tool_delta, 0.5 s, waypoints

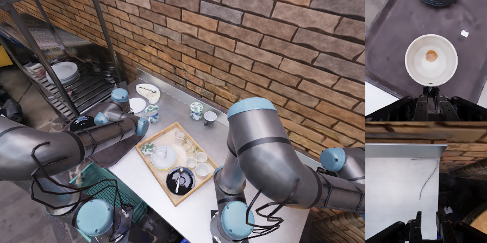R 628 806 273, 0 100 0, 79 0 -61, 30. L -321 873 600, -14 99 2, 19 1 98, 13. Camera 958, 0 79 62, 100 -1 0

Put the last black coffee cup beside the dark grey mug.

R500500500500501501501 L505501468499500500487
